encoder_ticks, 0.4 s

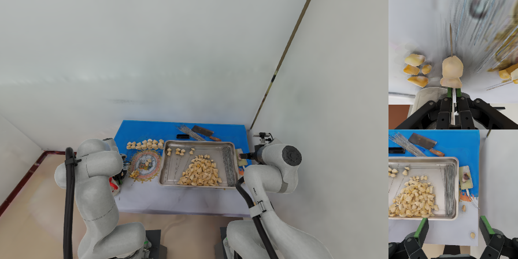R joints -3 -63 -7 -160 -3 127 -5, 354 -364 399, 50 0 -86, -1 -100 -1, 90. L joints 10 29 12 -121 1 118 14, 382 492 15, -52 -10 -85, 18 -98 0, 10. Camera -71 -19 1143, 64 -4 -77, -4 -100 2
2013,1334,1963,230,2014,3495,1994,90,2163,2374,2188,668,2058,3391,2209,10

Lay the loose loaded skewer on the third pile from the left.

2013,1334,1963,230,2014,3495,1994,90,2163,2381,2187,676,2057,3389,2208,0
